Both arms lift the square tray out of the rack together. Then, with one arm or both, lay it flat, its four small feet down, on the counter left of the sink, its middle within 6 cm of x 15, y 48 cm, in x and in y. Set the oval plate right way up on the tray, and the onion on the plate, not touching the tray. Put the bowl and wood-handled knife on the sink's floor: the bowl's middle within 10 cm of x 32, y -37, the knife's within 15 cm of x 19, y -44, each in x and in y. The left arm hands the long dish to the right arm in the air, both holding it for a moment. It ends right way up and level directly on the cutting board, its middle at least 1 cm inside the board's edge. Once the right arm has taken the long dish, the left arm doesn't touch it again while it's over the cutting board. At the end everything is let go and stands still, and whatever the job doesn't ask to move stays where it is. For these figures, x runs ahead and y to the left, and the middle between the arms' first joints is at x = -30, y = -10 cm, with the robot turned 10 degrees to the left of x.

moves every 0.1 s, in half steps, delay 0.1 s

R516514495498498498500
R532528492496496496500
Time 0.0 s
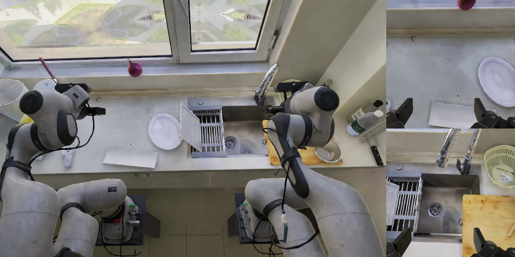C561 R585697386499589546600499504089e577647235 L385693385500588548600500500089e407645236

R569560482489490491491
R603584474485486485491
R626604468481482483485
R636612468479482481494
R640616470479480481488
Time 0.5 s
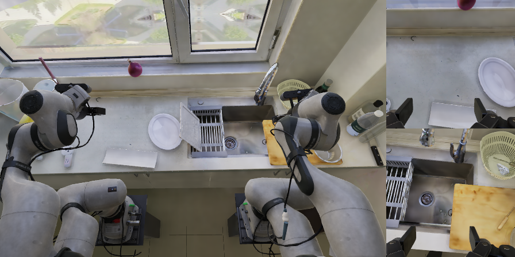C561 R601712380501593538599494511073e576644239 L385693385500588548600500500089e407645236

R640618470479480479494
R640620470477478479486
R642622470477478479491
R644622469475478479486
R646622469475480479493
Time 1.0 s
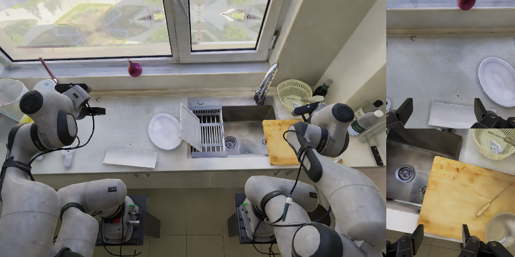C561 R625733373508596526596485524059e577633253 L385693385500588548600500500089e407645236

R650620469473480480488
R652620469473480480494e565428688
R643608472475480479491e565444686
R629596476477482481495
R601572488481484483494
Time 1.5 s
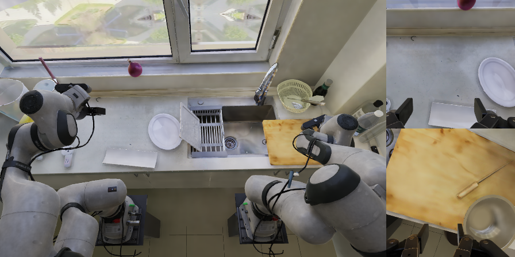C561 R648754366515598515592481535042e584622277 L385693385500588548600500500089e407645236

R580554495485486485500
R554530503489488489500
R534514504494492492500
R522502507498494496500
R516496507500494496500
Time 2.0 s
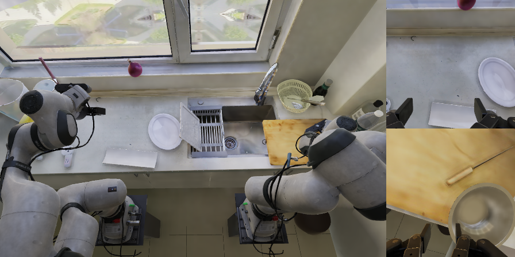C561 R656761365519598508589479541040e588619294 L385693385500588548600500500089e407645236

R512494507
R510494507
R508496506
R504498504
hold
